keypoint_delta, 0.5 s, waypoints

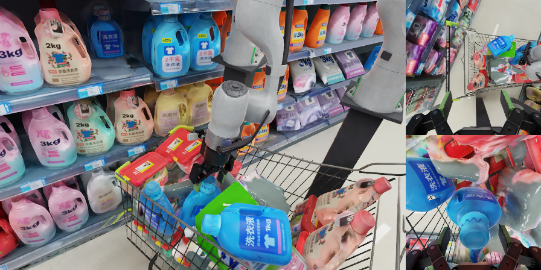R 69 633 558, -11 99 -7, 83 13 54, 88. L 520 49 504, -27 88 -40, -84 -2 54, 88. Camera 1454, 5 61 79, 100 -8 0

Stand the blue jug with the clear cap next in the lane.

R501495501500501500500501500 L500500500496500502504500498
